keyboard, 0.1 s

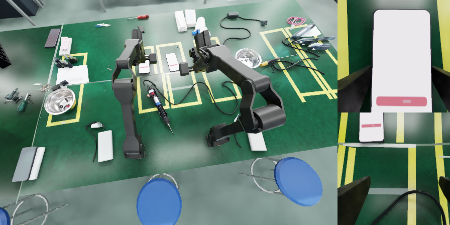R 133 525 439, -9 87 49, 99 0 17, 86. L -179 634 590, -4 91 42, 100 0 10, 68. Camera 659, -1 94 34, 100 1 0

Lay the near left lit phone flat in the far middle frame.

L> a1 f2 x35
